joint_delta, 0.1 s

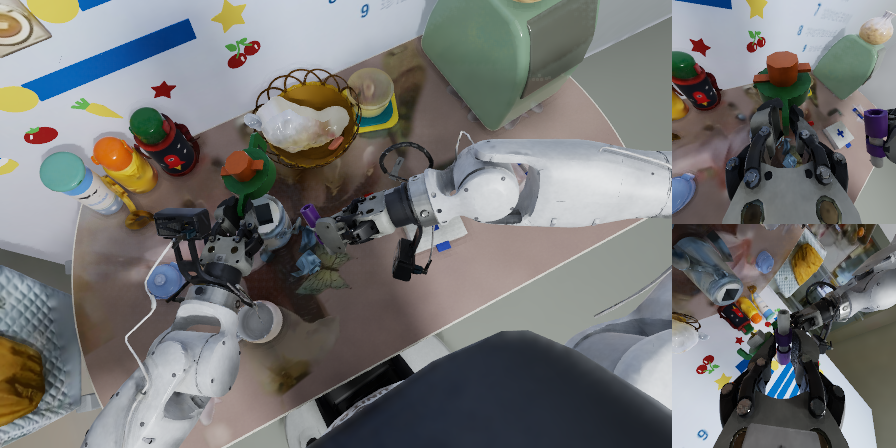R joints 18 -9 -25 -131 -149 2 -21, 349 -87 299, 32 84 -44, -53 54 65, 20. L joints 36 -44 -21 -121 14 29 -8, 456 -1 287, 72 -65 -26, -58 -76 29, 8. Camera 213 -20 914, 22 -14 -97, -54 -84 0

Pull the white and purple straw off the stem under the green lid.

R498497499500492505512480 L540462566504602612558492
